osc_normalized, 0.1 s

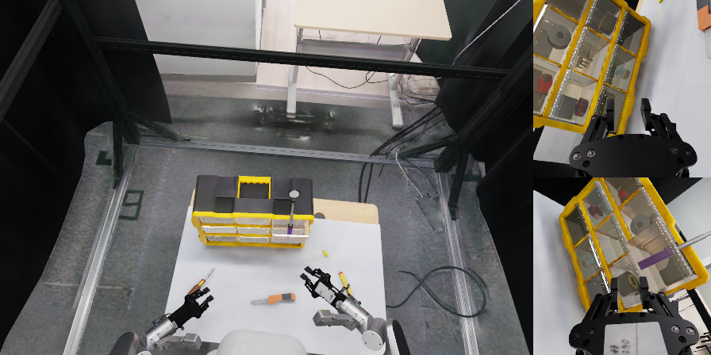R 337 -109 242, 59 80 -11, 55 -30 78, 24. L 255 206 149, 73 -66 -16, -47 -32 -82, 31. Camera 56 15 1346, 48 3 -87, 10 -99 2

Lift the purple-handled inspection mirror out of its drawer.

[0.021, 0.020, 0.044, 0.054, 0.108, 0.007, 0.33, -0.013, -0.049, -0.010, -0.049, 0.092, 0.011, 0.15]
